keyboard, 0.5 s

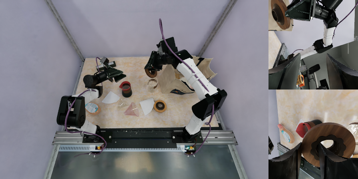R 69 576 494, -56 67 49, 79 61 7, 32. L -90 537 420, 92 -26 29, -19 -95 -26, 50. Camera 854, -3 87 50, 100 3 0

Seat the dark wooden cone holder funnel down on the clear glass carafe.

R> d4 f37 s12 k1 q5 l18 x32
